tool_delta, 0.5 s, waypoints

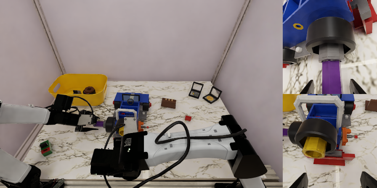R -35 491 301, -5 57 82, 100 3 4, 71. L -226 583 447, 76 59 27, -7 49 -87, 52. Camera 647, 1 65 76, 100 -1 0

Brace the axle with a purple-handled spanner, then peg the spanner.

R500500500500500500501 L498499502501498499501
